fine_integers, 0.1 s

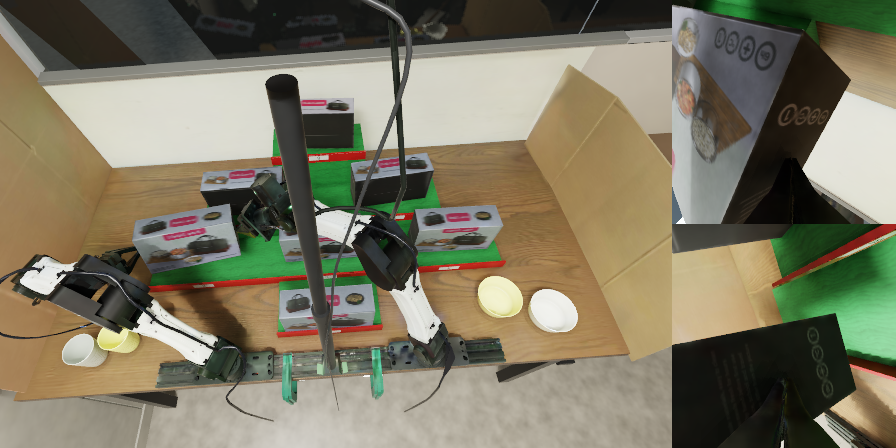R 332 229 180, 13 81 -56, -32 -50 -80, 0. L 274 483 200, 78 -51 -36, 33 83 -45, 0. Camera -188 -26 972, 54 -1 -84, -6 -100 -3
33156,22938,18011,-21274,4333,443,0,27401,48285,20002,728,20087,-7065,0

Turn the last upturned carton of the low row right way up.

31778,27033,21069,-20845,2439,-1296,0,30309,49169,19822,2723,19728,-6432,0
